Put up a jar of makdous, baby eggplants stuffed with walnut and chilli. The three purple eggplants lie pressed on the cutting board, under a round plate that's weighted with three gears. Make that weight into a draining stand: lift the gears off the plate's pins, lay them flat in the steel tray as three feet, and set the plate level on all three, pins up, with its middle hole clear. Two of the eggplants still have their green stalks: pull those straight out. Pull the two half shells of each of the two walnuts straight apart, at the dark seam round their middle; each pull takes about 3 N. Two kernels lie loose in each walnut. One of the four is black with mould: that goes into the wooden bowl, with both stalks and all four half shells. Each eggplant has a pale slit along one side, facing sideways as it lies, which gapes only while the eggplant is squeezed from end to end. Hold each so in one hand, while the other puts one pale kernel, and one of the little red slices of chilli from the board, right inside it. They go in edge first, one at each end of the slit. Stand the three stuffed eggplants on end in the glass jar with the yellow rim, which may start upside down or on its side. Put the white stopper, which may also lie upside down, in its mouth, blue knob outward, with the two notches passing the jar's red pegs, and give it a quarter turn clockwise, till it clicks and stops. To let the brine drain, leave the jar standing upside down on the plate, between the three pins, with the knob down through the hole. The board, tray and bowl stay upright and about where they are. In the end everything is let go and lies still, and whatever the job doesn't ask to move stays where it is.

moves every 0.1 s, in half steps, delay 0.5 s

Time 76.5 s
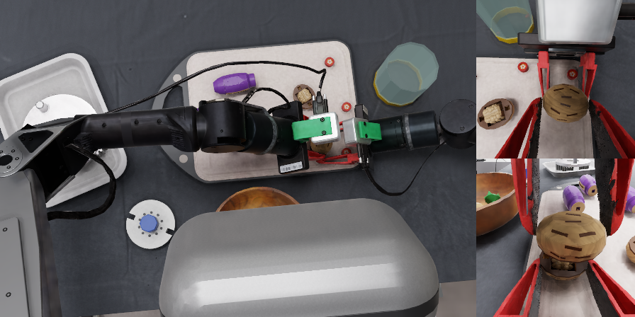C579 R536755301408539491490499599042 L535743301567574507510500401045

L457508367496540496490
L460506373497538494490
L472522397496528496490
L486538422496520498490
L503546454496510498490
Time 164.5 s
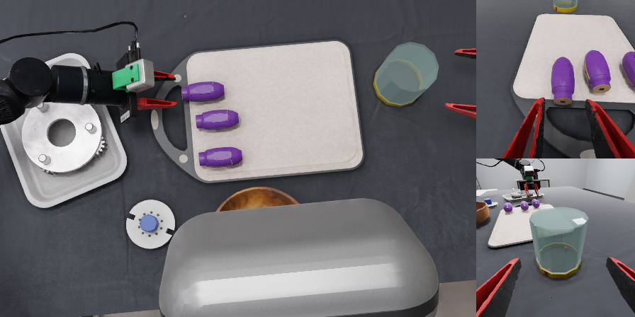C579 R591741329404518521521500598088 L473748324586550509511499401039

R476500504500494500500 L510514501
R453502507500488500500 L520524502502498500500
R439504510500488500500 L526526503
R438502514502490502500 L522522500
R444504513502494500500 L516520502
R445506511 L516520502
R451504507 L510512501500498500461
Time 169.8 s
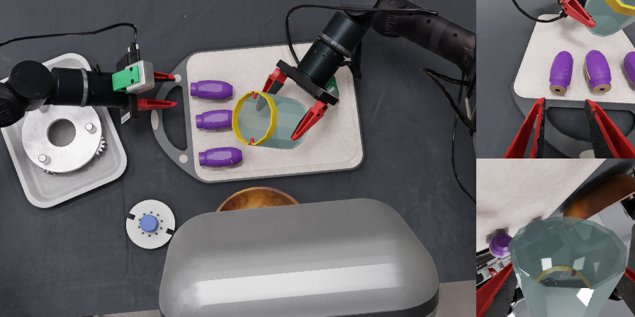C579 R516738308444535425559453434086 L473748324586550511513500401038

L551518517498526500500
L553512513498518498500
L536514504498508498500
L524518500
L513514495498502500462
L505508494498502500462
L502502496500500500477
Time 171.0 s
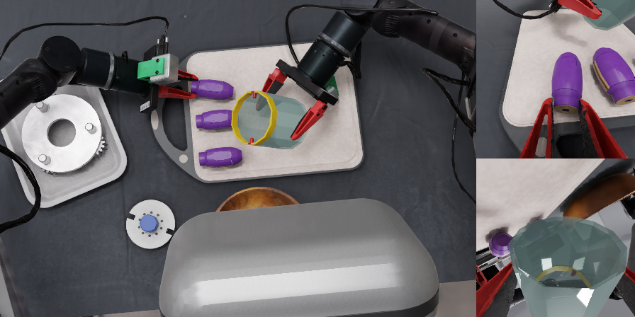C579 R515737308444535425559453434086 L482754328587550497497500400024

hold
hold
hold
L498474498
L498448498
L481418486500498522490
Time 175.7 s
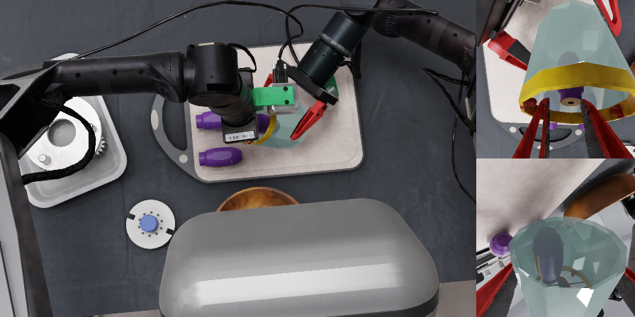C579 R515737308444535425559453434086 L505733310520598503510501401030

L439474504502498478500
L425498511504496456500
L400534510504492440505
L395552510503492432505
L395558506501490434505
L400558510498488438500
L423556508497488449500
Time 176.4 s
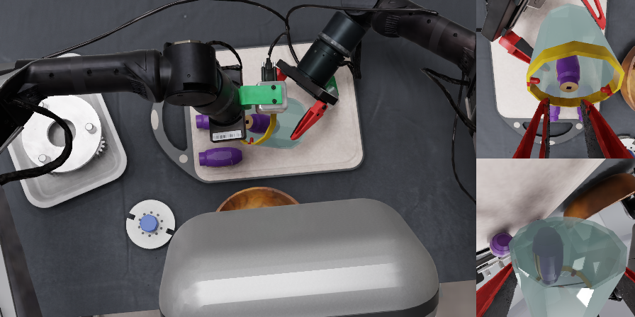C579 R515737308444535425559453434086 L502728309526596504508502400030

L445556511496488457500
L483546506496492476500
L510542505495492493500
L528524501
L528516503
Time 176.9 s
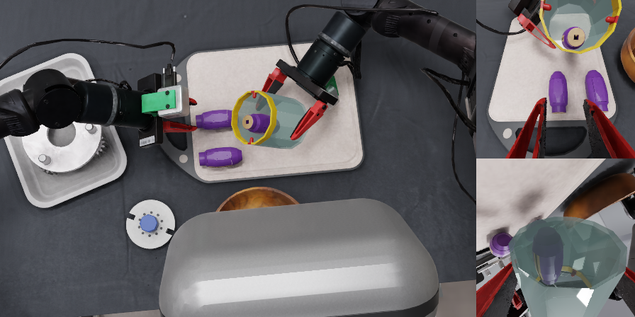C579 R515737308444535425559453434086 L481737311578562507507502400036

L512510503
L504506502
hold
hold
L510514503
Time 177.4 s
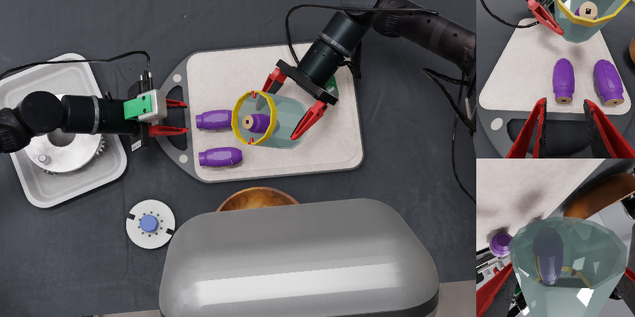C579 R515737308444535425559453434086 L479746312586550509511500401036

L520528502
L524530498500498500505
L524524498498498500505
L520520502
L518520504
L514512501500500498460
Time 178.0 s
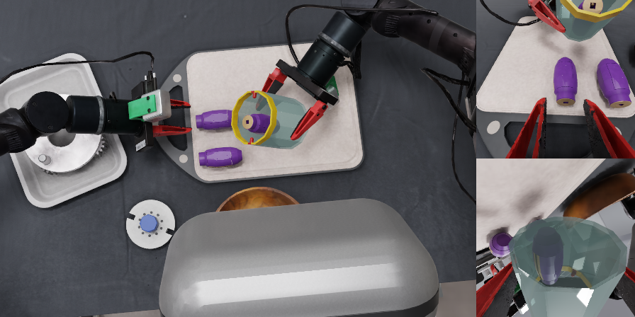C579 R515737308444535425559453434086 L481749312586550510511500401036

L508506501500500498460
L502502502500498500475
L502500500500500500478
L502498502500500500478
L502498502500500500478
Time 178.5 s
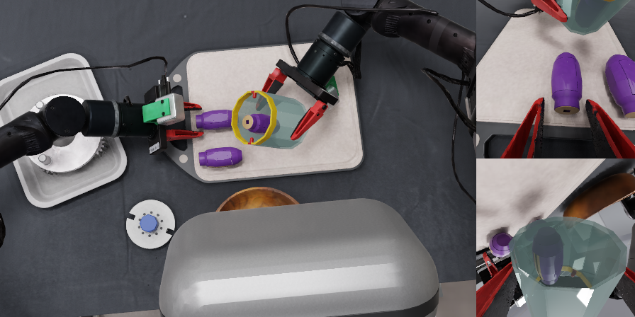C579 R515737308444535425559453434086 L485754313586550510512499401033

hold
L502472500
L500446498
L473414491500500522490
L441402488500498544490
L433378485504504561490
L440370482501504568490
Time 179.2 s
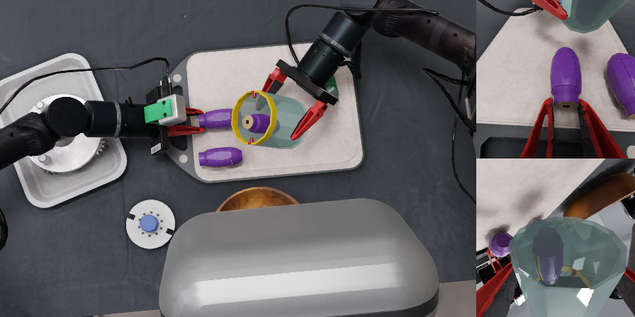C579 R515737308444535425559453434086 L485755312586550510512499401023

L491362485501506570490
L537362488499506568490
L575380489500512556490
L585398490501514548490
L567454495501508530490
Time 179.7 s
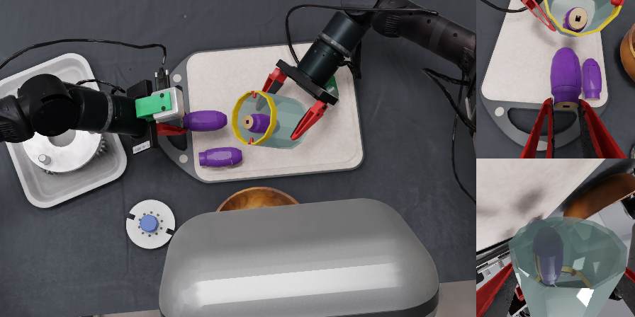C579 R515737308444535425559453434086 L477735307565576506514496401023

L554496501503506512490
L528520501
L514520501
L506510503
hold
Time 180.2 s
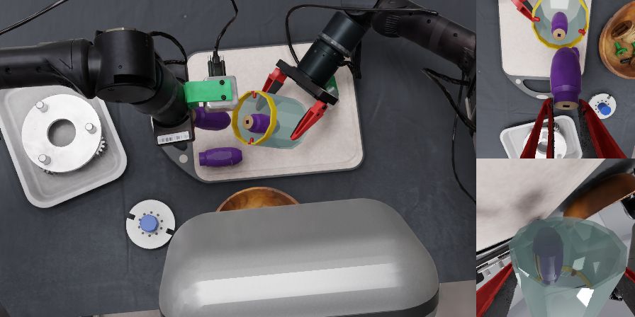C579 R515737308444535425559453434086 L486708304519598502512500401023

hold
L496500502
L496500502
hold
hold
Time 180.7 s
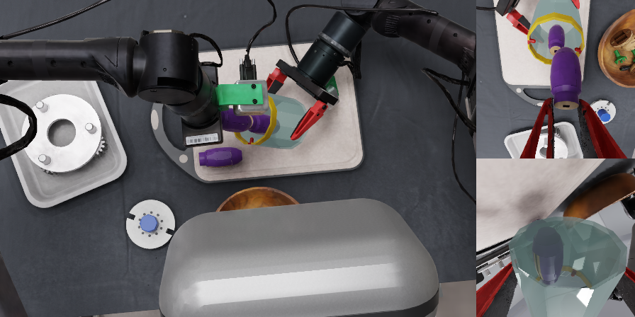C579 R515737308444535425559453434086 L492710303516599502510500400023

hold
L510512501
L520526502
L532538499
L539542496
L541542496
L541540496
L534536497
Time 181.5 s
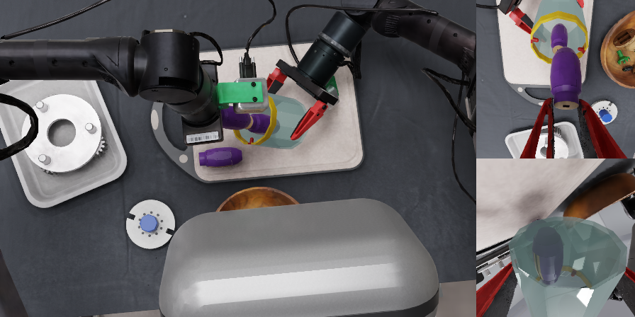C579 R515737308444535425559453434086 L492711305516599503511501401023

L530530497
L526526497
L524524498
L514516499498500500514
L504508498498500500507
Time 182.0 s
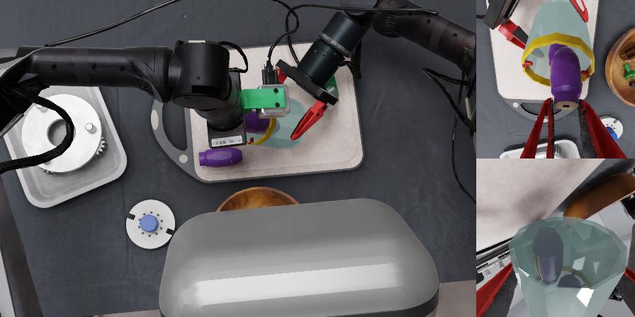C579 R515737308444535425559453434086 L500721305516599503511501401023

L500502498500500500505
L498502498
hold
hold
hold
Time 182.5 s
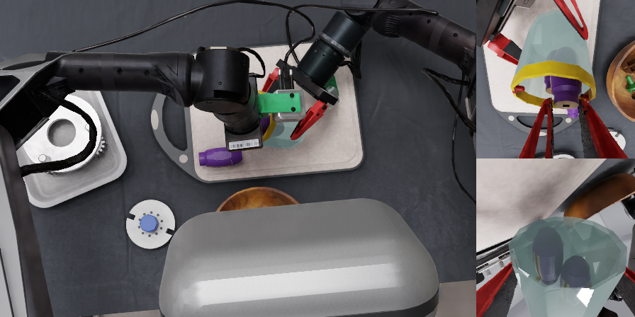C579 R515738308444535425559453434086 L506725305516599502511500401028

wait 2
L480490496501500494500
L460480494501500488500
L437506490504498464500
L423534484506496442500
L400562474503492434505
L392568471501490434505
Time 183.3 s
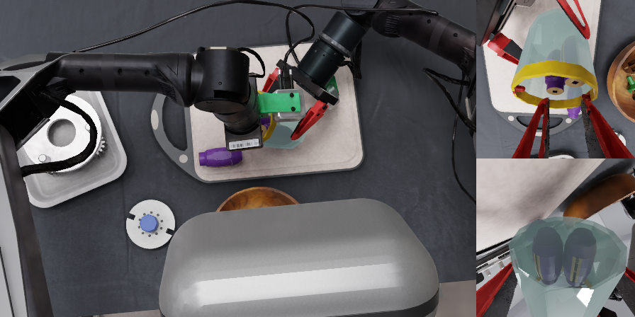C579 R516737308444535425559453434086 L505726305516599502511500401030

L400562474502490438505
L408560475500490442500
L431558483498490456500
L453558489495488465500
L490544495496494481500
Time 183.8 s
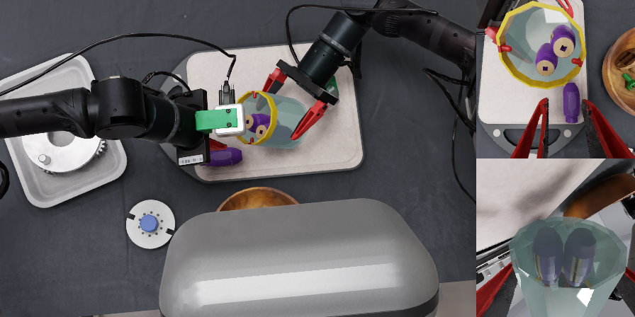C579 R516737308444535425559453434086 L493730300557582505506502400033

L510538503494494495500
L523520506
L526514505
L514508501
L506502503
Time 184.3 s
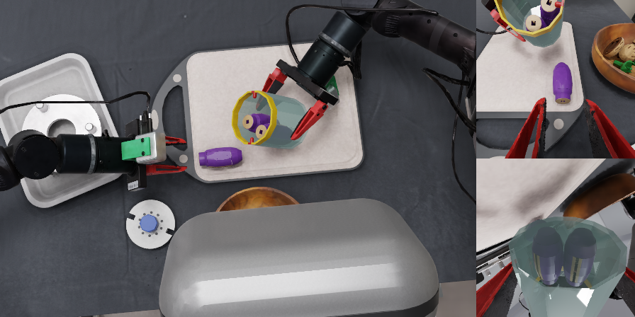C579 R516737308444535425559453434086 L478743295585551508509501400036

L504500504
L504500504
L504498504
L504498504
hold
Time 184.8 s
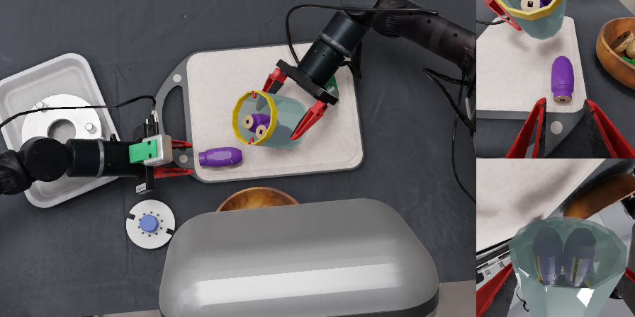C579 R516737308444535425559453434086 L481748295586550508510499401036

hold
hold
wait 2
L512512501
L524524500500496500500
L530526497
